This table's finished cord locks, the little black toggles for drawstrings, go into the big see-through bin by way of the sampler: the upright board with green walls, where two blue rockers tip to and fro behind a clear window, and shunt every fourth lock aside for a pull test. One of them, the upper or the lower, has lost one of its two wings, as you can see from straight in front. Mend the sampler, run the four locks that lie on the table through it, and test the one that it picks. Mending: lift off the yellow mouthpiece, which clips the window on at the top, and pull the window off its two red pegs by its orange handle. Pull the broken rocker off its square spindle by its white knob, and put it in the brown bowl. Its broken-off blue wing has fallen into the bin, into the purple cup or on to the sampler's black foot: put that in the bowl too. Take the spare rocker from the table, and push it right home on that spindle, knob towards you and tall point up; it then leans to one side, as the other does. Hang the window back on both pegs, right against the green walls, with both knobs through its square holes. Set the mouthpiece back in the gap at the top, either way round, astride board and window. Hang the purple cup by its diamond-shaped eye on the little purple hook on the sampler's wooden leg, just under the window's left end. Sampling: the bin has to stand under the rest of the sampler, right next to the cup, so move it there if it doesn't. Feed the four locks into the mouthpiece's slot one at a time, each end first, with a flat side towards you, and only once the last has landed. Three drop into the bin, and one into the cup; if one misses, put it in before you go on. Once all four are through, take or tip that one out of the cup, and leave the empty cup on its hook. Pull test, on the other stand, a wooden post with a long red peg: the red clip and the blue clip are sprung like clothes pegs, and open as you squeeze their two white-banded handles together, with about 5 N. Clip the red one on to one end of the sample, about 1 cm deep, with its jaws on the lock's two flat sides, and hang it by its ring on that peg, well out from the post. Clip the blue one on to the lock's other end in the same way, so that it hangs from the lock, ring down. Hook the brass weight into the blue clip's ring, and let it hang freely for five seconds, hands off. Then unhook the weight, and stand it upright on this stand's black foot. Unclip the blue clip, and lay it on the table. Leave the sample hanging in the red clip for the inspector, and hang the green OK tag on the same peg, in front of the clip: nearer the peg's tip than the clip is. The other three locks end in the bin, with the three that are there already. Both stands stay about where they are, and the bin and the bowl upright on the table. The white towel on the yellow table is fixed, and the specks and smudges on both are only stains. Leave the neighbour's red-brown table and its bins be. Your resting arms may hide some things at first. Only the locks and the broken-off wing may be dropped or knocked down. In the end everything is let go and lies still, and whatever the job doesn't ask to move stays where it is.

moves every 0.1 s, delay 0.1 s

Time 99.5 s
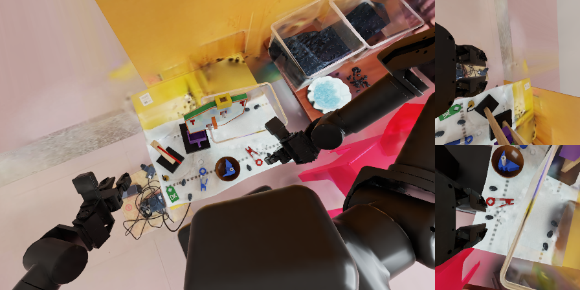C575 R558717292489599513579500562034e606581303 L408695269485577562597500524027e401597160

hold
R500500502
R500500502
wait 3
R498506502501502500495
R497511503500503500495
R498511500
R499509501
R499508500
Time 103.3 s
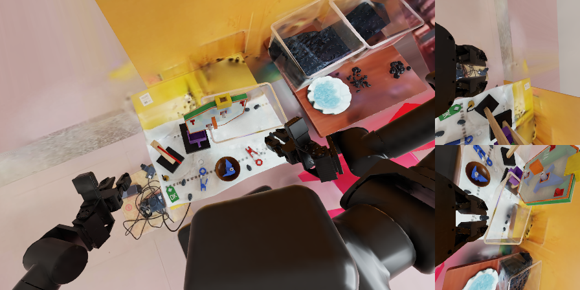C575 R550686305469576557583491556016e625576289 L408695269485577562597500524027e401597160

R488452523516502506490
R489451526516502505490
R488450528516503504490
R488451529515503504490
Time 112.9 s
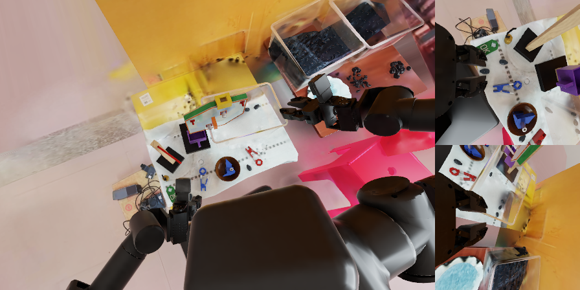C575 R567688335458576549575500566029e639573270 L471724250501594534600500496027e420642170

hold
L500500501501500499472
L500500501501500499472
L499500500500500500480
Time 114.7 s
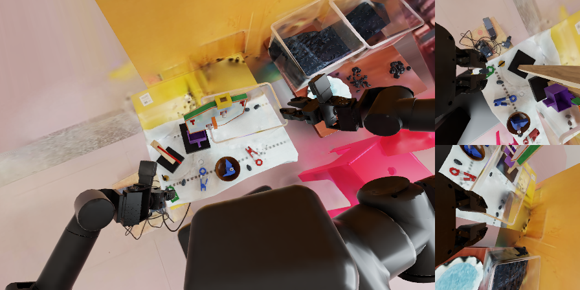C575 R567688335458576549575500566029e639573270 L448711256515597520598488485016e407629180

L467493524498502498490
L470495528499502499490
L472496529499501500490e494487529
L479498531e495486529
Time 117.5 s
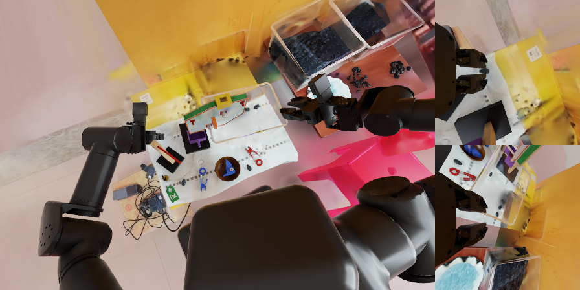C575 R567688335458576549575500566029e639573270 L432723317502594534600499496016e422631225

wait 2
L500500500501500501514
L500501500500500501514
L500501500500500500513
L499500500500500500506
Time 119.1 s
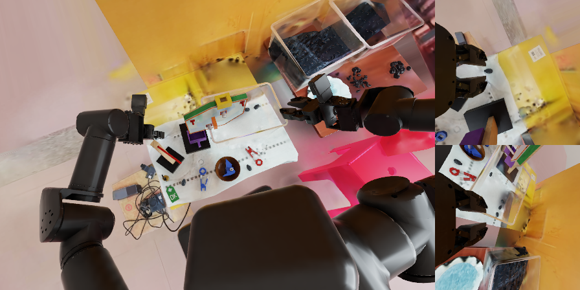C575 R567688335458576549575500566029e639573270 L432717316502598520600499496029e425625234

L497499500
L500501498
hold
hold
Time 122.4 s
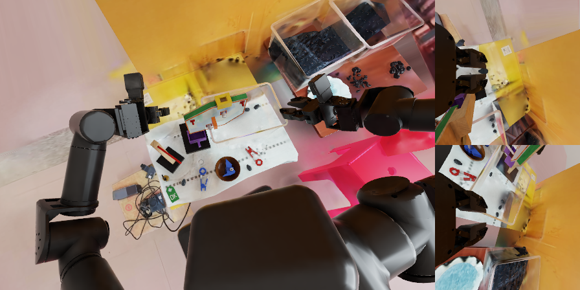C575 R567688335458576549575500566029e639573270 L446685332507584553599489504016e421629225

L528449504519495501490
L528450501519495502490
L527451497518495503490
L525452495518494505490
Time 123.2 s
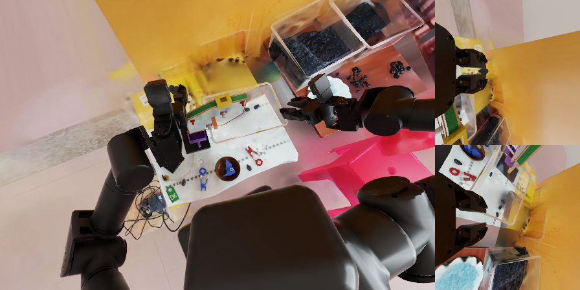C575 R567688335458576549575500566029e639573270 L466644331488544589599496516016e428644214

L538471488518496505490
L541475488518496505490
L542486487516498505490
L541492488515499504490
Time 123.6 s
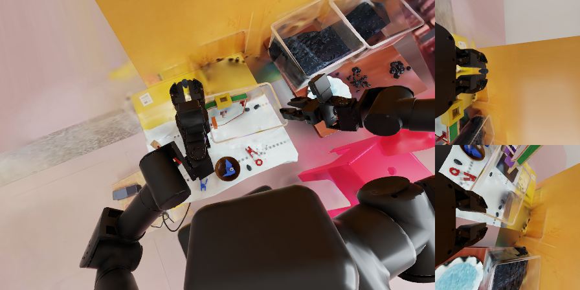C575 R567688335458576549575500566029e639573270 L479631327478518596597499522016e436650213

L534498490511499503490e520512495
L535501490510499503490e521512496
L534501490511499504490
L533504490510500504490
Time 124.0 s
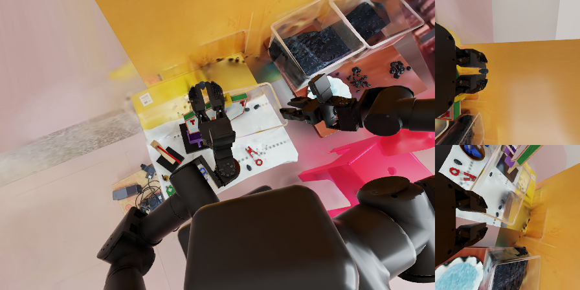C575 R567688335458576549575500566029e639573270 L490628323475501597597499525016e442654211

L522504493506500502490
L515509496504500501490
L512511497504500501490
L511514497503500501490
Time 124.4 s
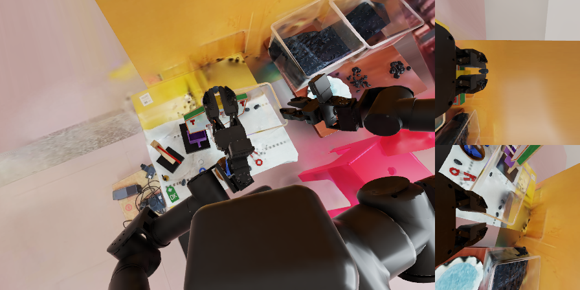C575 R567688335458576549575500566029e639573270 L499630320474488596597500526016e447656211

L510510497e510505494
L508508498502500501490e509505494
L507507498
L506507499501500501490
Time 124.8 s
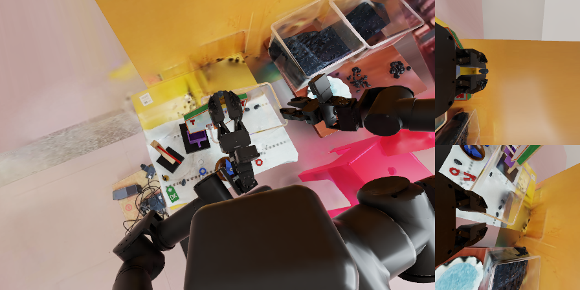C575 R567688335458576549575500566029e639573270 L502633319474485595597500526016e449658209

L507506498502500500490
L506507498
L505505499
L502502500
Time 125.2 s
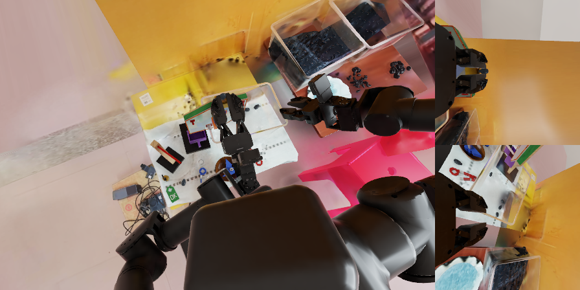C575 R567688335458576549575500566029e639573270 L504636319474483595597500526016e451658208

hold
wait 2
R492493490498503498500 L501500500501500500514
R484486479497507496500 L501500499501500500514
R480485481498504498500 L501501499500500500513
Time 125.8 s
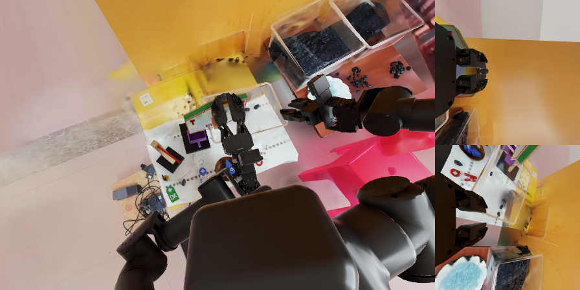C575 R566687333462579549579499562029e638573270 L504636319474482595597500526020e451658208

R479487479498504498500 L502493494500503499506
R482488476497507496500 L502486489500507498500
R479489478498504499500 L502488490500506498500
R481493477498504499500 L499492492501510497500
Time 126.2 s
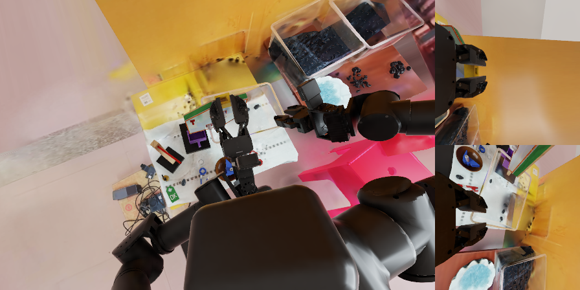C575 R560683324470582549584498555029e638573270 L505633316479482596598498521029e447658206

R484497472497507498500 L499494493502515494500
R484498477498504499500 L495495495501510496500
R487501478498504500500e501519503 L496494495501511496500
R488504473497506499500 L499492493502516494500
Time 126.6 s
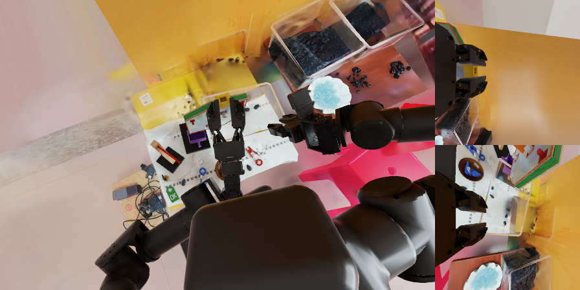C575 R555682316476584548587497549029e638577272 L505631314492482598599493507029e440656202

R485507466496505500500 L494496491501517494500
R485509468496505500500 L495498490500518495500
R489513470496504499500 L496507488496518497500
R488515472496502500500 L496515486493517499500e472480476
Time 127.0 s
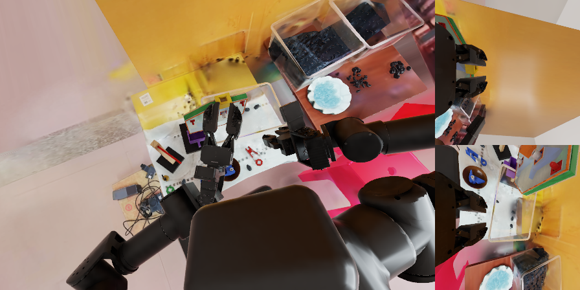C575 R550685305482586547591497541029e638588274 L505630310515481597597484482029e427650195

R491515477497501500500 L498524485491513502500e478482478
R492515480 L498531485489509504500
R495512486498500499500 L501527488490507505500
R496513488 L502526489490505506500
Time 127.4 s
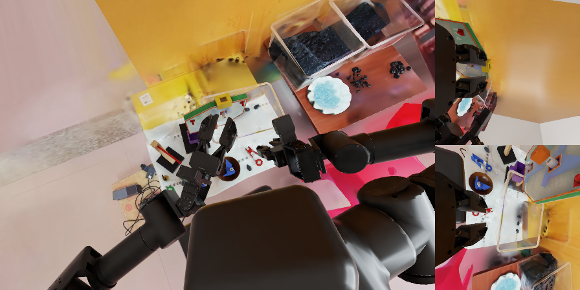C575 R546691296482588544592498540029e636600276 L505641304535496594592482465029e417642187

R496513490499499500500 L503530489490503507500
R497513488 L503531489490503507500
R497513489498499499500 L502531488490503507500
R496514490498498499500 L500531486490503508500
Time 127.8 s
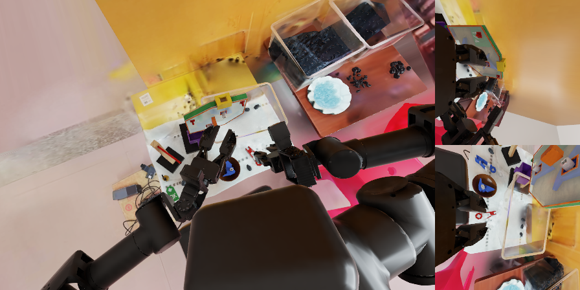C575 R543695292482589543591499541029e634606276 L506653299539512591592486462029e414639186

R497512492 L500529487491502508500
R498513492499498499500 L498527485491502507500e498497493
R497514491 L497529483491503507500e497496491
R497512493499498500500 L496524485493503505500
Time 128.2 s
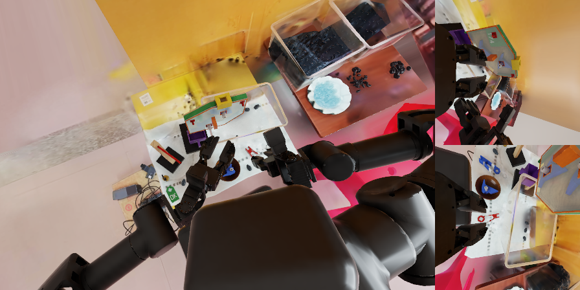C575 R542700288481589541590499544029e633611276 L505665293540528587592491461029e412637184

R498512492e495505504 L495523484493503505500
R497513493500498499500e494507505 L494527479492504506500
R497510495 L495521484494503504500
R497510496500498500500 L493519484496503503500
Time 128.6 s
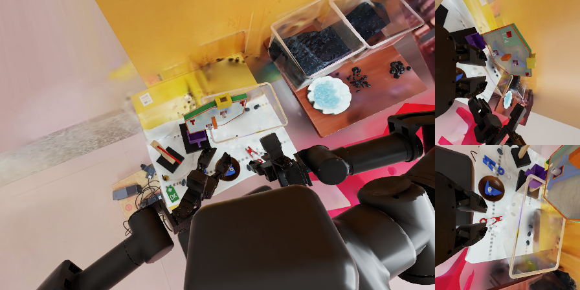C575 R540704285480590539589499546029e631615276 L503674287541539583591494458029e411634181

R497512494499497500500 L491522479495504504500
R498510494 L492518484496503504500
R499510495 L492515483496503503500
R497512494500498500500 L490517479496504503500
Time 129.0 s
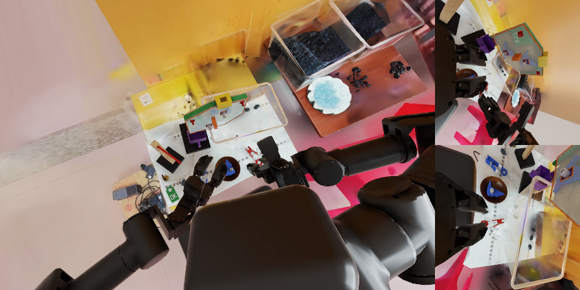C575 R539708284479590538587500548029e629618276 L499682280542546578589496454029e408630177

R497514491499497500500 L486521475496504503500
R497513492 L486520476496503503500
R498512493499498499500 L485520478495502503500
R498512493 L486519479495502503500
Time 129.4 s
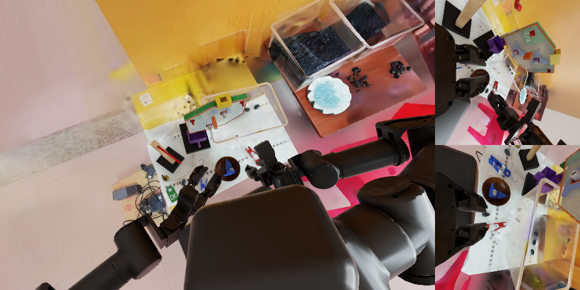C575 R537713281478590537586500551029e628621276 L494689272544552573587497450029e406624172

R498512494500498500500 L486518482495502503500
R497512493499497500500 L485518483495501503500
R500507495 L485517485495500503500
R500502499 L485517485494499503500
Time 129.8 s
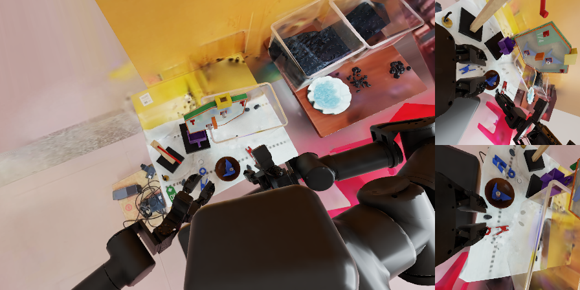C575 R536717279477590536584501554029e627624275 L489695266543558569586498449029e404620169

L485517488493498503500
L485517490492497504500
L484515494492496504500
L484512498493495504500
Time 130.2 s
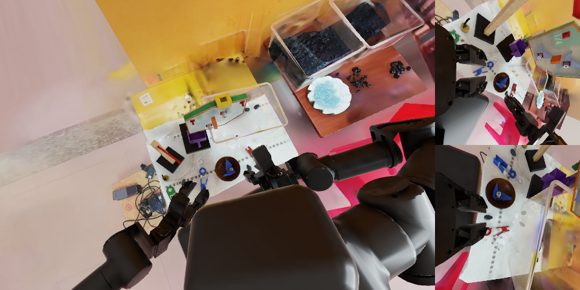C575 R536717278477591535584501554029e626624275 L483703260538567564588497452029e404618168

L484511500493494504500
L486511502492494503500
L486510504492493503500
L486508506492493504500e504512508
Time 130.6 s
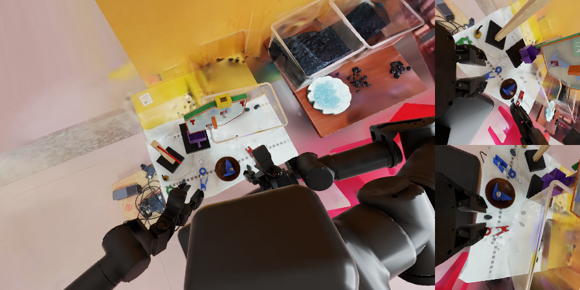C575 R536717278477591535584501554029e626624275 L477709259529576558592496460029e404620170

L487508506493493504500e504513509
L488508506493493503500
L488509504493493503500
L488506507494494503500
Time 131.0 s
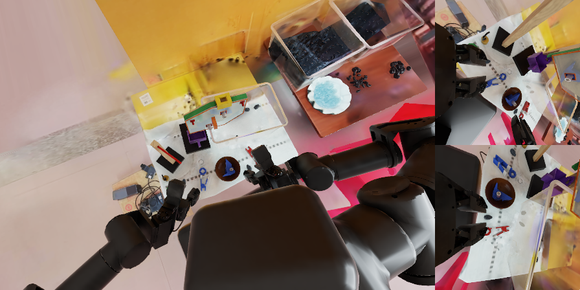C575 R536717278477591535584501554029e626624275 L471713260519584551595497470029e405624174

L494503505496497502500
L494502505497497501500
L494504503497496501500
L492504503496496502500
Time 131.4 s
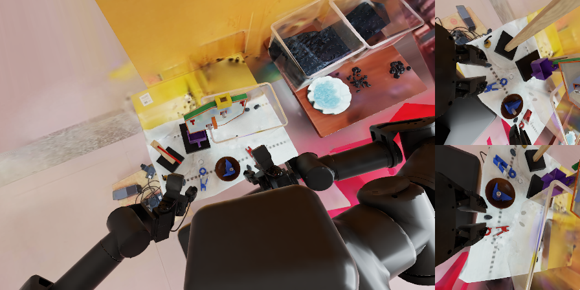C575 R536717278477591535584501554029e626624275 L468715261513587547597498476029e406626177

L496502503498498501500
L496501504498498501500
L495503503497497502500
L494503504497497502500
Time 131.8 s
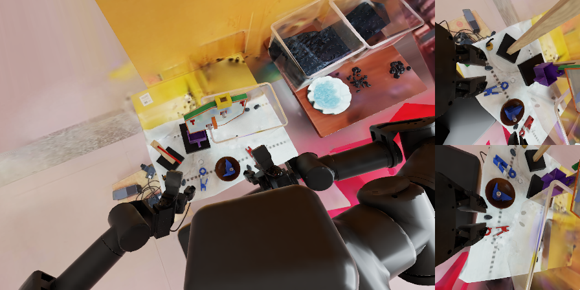C575 R536717278477591535584501554029e626624275 L466716261510589544598499480029e407628179

L496502504
L498500502
hold
hold
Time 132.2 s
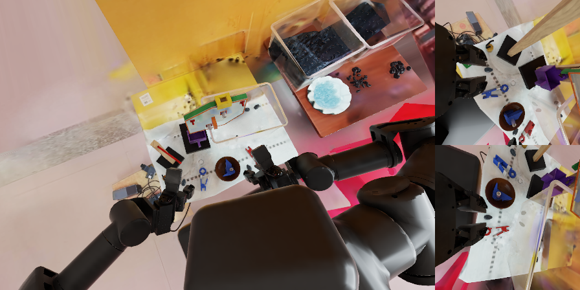C575 R536717278477591535584501554029e626624275 L465717262508591542598500482029e407629181

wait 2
R498506502501501500494
R496510503501502500494
R496510502500502500495
R498509502
R499508502
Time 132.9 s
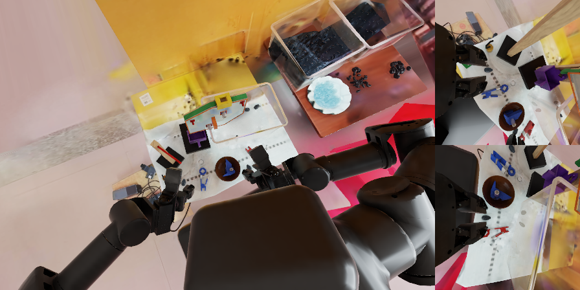C575 R534721280477590536585500553024e625627275 L465717262508590542598500482029e407629181

R498507502
R498507502
R498507502
R498506503e495501504
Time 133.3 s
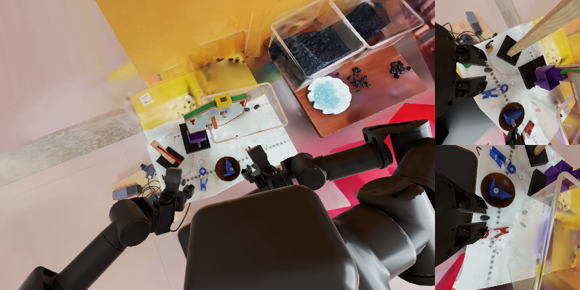C575 R534724280478591536585500553024e624628275 L465717262508590542598500482029e407629181

R498503501e496500505
hold
hold
hold
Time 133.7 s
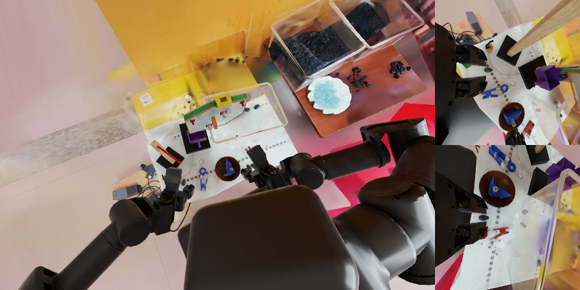C575 R534725281478591536585500553024e623628276 L465717262508590542598500482029e407629181

hold
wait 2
R500500500500500500476
R500500500500500500476
R501500501500500500483
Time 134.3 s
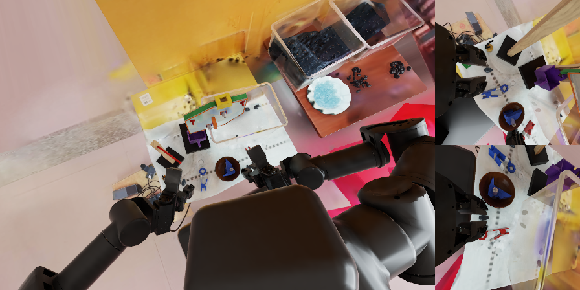C575 R533725281477590536585501552017e622628276 L465717262508590542598500482029e407629181

R501501501500500499485
R501501501500500499485
R501500501500500500485
R503483499
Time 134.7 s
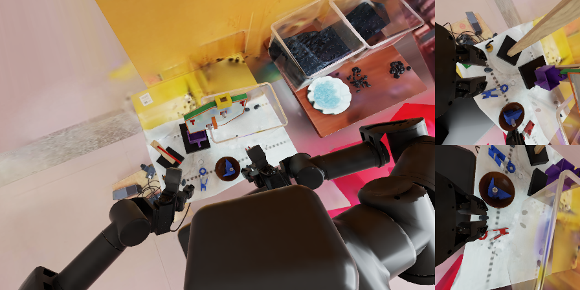C575 R533725281477591536585500552016e623628277 L465717262508590542598500482029e407629181

R505466497
R501451507504499503490
R500445518508499505490
R501444526510499505490
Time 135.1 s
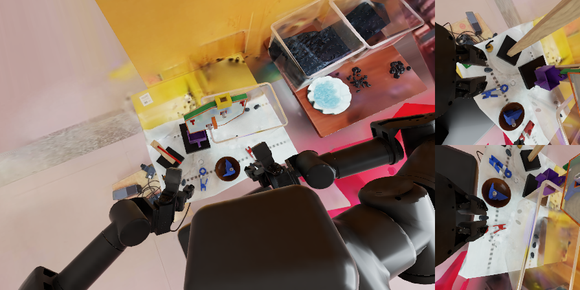C575 R536711282477589539585500552016e627621277 L465717262508590542598500482029e407629181

R499444528510499506490
R499444530510499506490
R500444530510499506490
R500444530510499506490
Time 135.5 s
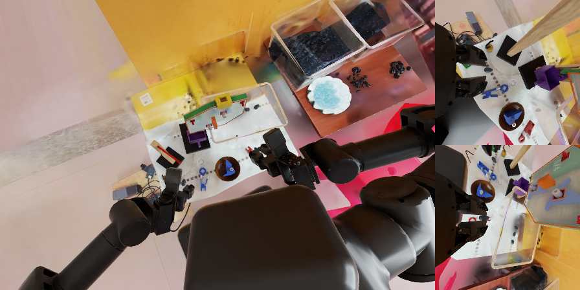C575 R537690294471581550585498553016e634605277 L465717262508590542598500482029e407629181

R500444530511499506490
R498444531512500507490
R498445531512501507490
R497446531514502508490
